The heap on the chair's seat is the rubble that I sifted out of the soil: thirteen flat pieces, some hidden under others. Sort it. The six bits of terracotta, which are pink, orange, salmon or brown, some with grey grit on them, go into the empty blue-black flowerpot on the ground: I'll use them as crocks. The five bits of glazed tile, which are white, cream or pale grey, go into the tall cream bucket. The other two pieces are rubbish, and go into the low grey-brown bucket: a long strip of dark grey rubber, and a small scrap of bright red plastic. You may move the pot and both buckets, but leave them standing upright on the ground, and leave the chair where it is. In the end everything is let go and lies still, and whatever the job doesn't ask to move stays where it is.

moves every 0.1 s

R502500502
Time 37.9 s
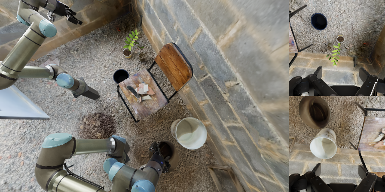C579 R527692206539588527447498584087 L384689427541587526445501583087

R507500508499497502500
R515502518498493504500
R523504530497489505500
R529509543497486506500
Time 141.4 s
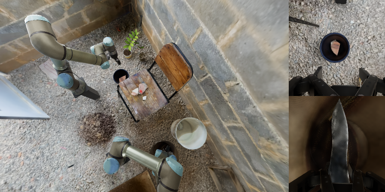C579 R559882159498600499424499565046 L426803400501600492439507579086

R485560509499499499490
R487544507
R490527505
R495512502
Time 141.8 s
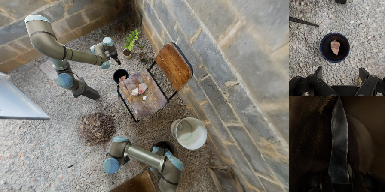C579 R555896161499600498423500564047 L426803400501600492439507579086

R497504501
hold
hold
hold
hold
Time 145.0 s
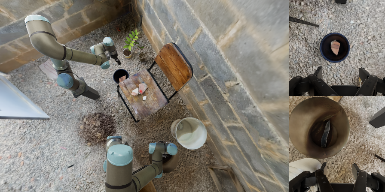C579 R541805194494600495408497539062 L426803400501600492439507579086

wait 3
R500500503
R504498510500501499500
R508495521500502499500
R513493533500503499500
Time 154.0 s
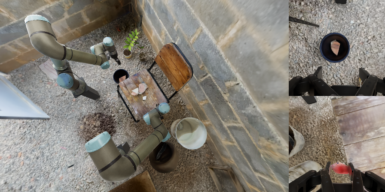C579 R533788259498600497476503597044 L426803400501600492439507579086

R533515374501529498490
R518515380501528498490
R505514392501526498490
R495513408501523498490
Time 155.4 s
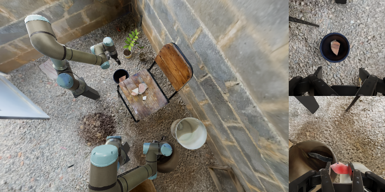C579 R536796198502600499529500596044 L426803400501600492439507579086

R518520489500503500490
R528530482500506500490
R534541475501507500490
R536552469501508499490
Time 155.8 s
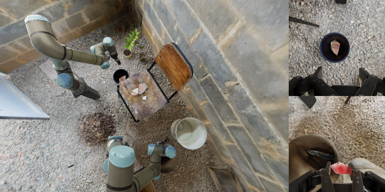C579 R546808191502600499535500593044 L426803400501600492439507579086

R535563464501509499490
R532572459500510499490
R526580456501511499490
R518586455501511499490
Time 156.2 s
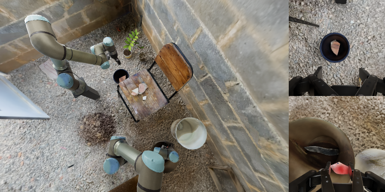C579 R557834175504600500547498588044 L426803400501600492439507579086

R509589455501511499490
R499590458500511499490
R490588462500511499490
R483583467501510499490
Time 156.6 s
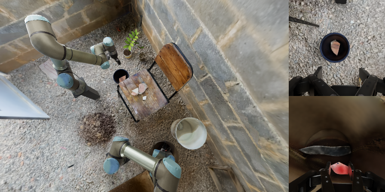C579 R557867160505600500559497581044 L426803400501600492439507579086

R478575473501509499490
R475564479501507499490
R476553486500506500490
R481539491500505500490
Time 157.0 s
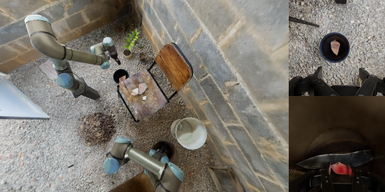C579 R549889153506600500566496575044 L426803400501600492439507579086

R488524495500503500490
R494510498
R498503500
R498501500
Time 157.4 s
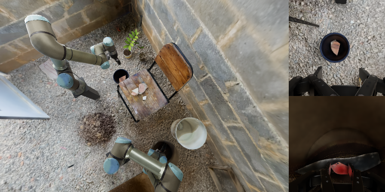C579 R547893152507600500567495574044 L426803400501600492439507579086

R498501500
R498501500
R498501500
R498501500
R498501500
R498501500
R498501500
R498501500
R498501500
R498501500
R498501500
R498502500500500501516
R498502500500500501516
R498502500500500501516
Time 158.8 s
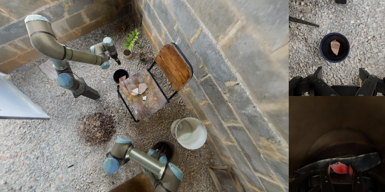C579 R547894152507600500567496574053 L426803400501600492439507579086

R498501500500500500513
hold
hold
hold
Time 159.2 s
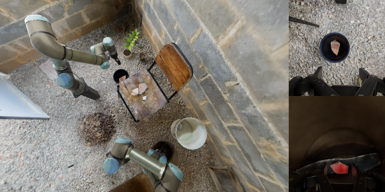C579 R547894152507600500567495574060 L426803400501600492439507579086

hold
R501496502
R506486504500499501500
R513471508500497501500
R520455511499494501500
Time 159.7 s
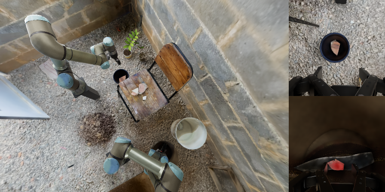C579 R549887154505600500566496575060 L426803400501600492439507579086

R522442517499493501500
R522431523499491501500
R518422530499491501500
R511416536498489501500
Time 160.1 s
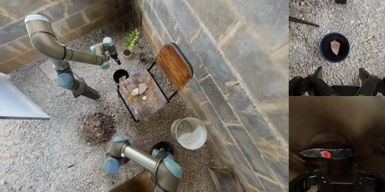C579 R556862163503600500557499582060 L426803400501600492439507579086

R503412541498489501500
R494412544498489501500
R485415544499489501500
R476421543498489501500
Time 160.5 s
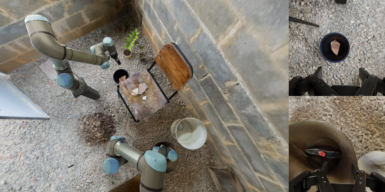C579 R552831179501600498544501590060 L426803400501600492439507579086

R470428540499490501500
R467437536498491501500
R467448530499492500500
R469459524499493500500
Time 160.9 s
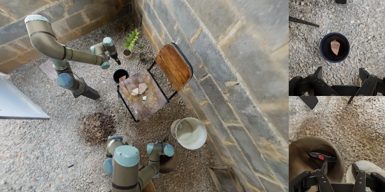C579 R540809192500600496534504594060 L426803400501600492439507579086

R475470517499495500500
R485482510499497500500
R494492504
R499498501
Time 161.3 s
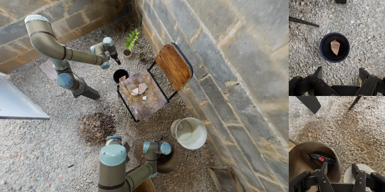C579 R535803195500600495530505595060 L426803400501600492439507579086

hold
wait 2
R503498505500499500500
R508495518501496500500
R515491538501493500500
